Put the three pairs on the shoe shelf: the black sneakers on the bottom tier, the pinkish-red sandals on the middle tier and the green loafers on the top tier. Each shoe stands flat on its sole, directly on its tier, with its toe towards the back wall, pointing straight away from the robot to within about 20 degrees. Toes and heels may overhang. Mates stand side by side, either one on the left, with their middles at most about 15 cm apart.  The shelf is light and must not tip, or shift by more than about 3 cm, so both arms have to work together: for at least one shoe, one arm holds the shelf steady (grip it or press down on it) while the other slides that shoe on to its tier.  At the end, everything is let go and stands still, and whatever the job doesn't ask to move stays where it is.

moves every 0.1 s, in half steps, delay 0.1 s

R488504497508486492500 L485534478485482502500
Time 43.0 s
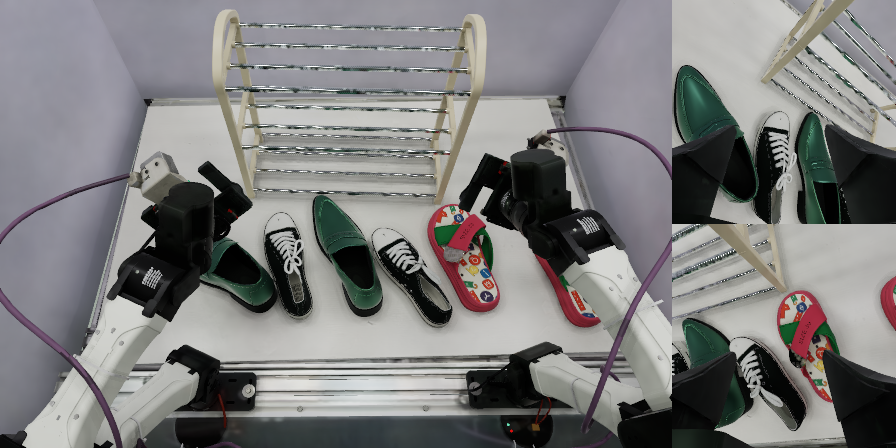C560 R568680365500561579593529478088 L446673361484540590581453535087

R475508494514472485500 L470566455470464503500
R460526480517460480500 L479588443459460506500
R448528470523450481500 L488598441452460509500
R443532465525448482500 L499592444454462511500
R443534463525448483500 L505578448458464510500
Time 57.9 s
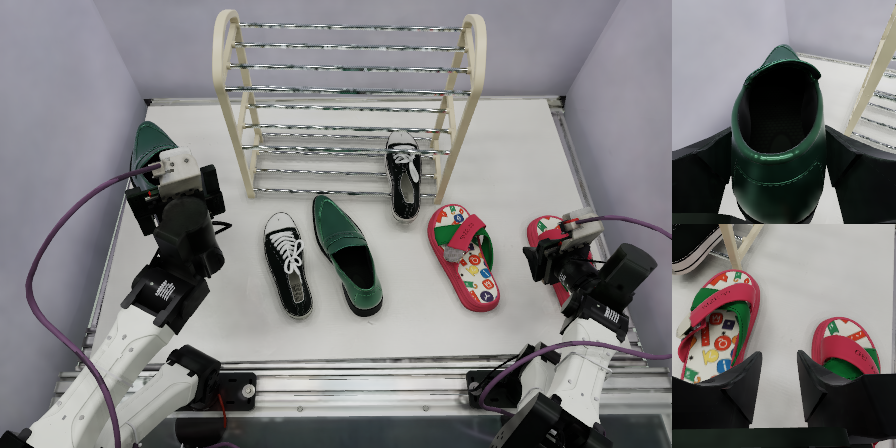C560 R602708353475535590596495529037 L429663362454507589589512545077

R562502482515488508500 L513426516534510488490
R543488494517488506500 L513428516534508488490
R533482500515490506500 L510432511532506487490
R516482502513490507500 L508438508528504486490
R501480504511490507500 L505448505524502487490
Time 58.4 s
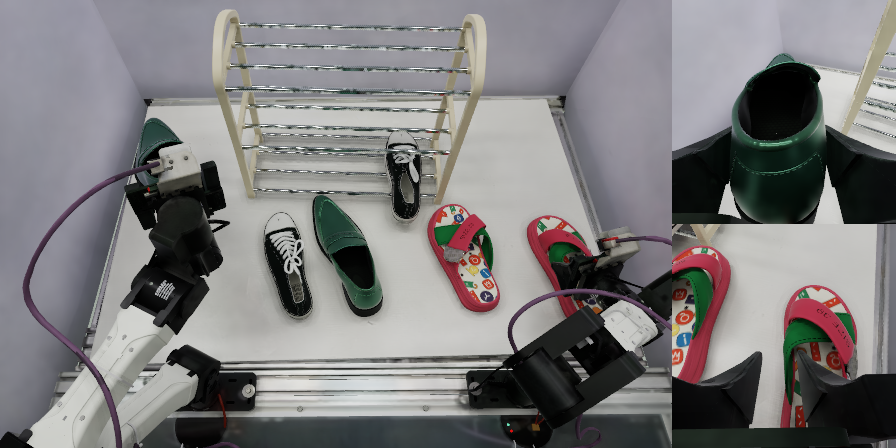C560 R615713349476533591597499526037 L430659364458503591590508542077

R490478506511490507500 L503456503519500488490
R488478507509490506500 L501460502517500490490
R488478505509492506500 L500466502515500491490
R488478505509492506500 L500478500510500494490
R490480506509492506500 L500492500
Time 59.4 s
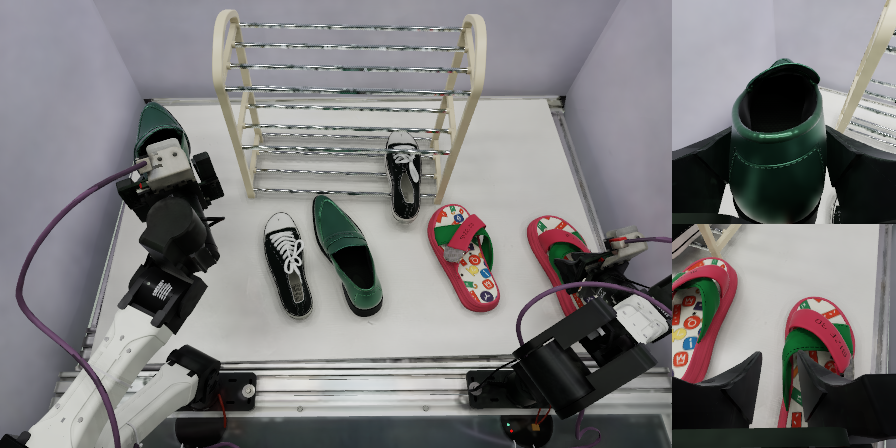C560 R614710350471528591595500531037 L430653365458496591591500542077

R500504498 L500506500
R500504498 L500506500
R500504498 L500506500
L500506500
R500504498 L500504500
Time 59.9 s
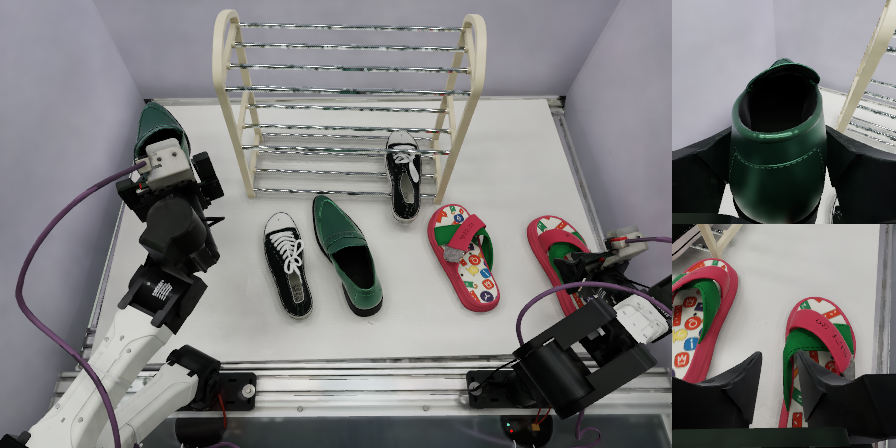C560 R614710350471528592595501530037 L430653365458496591591500542077

R499504498 L502504500
R499504498
R499504498
hold
hold
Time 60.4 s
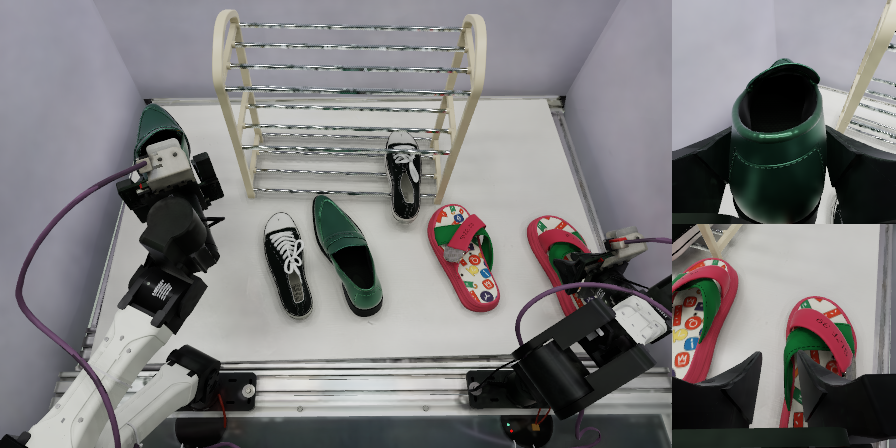C560 R613710350471528592595501530037 L430653364458497591591501542077

hold
R502512500 L509510480489516510490
R504524501498504500500 L515516456479532519490
R503540503498506500500 L514488421485542517490
R505552503498508500500 L509458397497546514490
R508554508498508500500 L508428386506548508490
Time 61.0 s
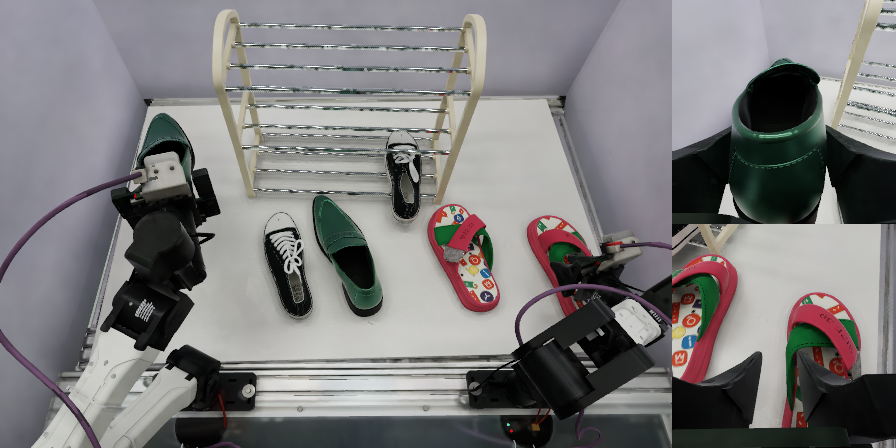C560 R612714349472527592596501528037 L430652355472499596596505529077

R512548511499506498500 L510416385513550505490
R513538514 L519406389517552504490
R513530516500502494500 L530406396520554503490
R509518513500500494500 L539404419525550500490
R508510510500500494500 L548396440528550497490
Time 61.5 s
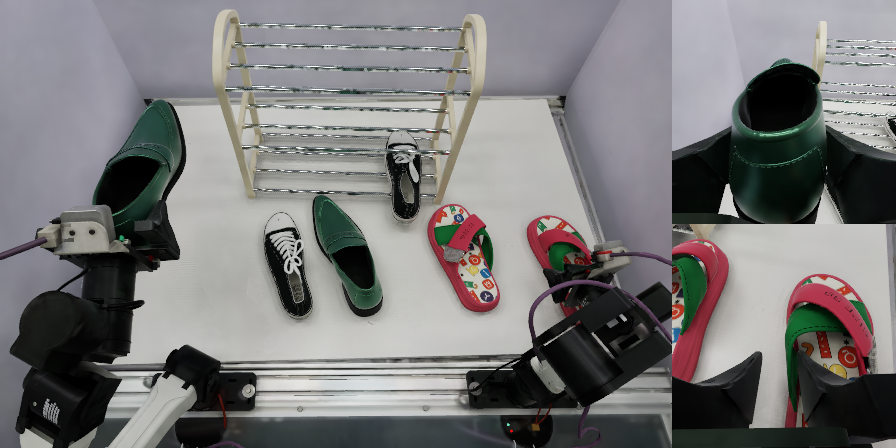C560 R613722350475527593597503526037 L429629331498481598600498502077

R506504508 L564402485528544495490
R503506505 L576406519524542494490
R501508504 L594422569517534496490
R499510504 L609430601514528495490
R500508502 L615440617511518497490
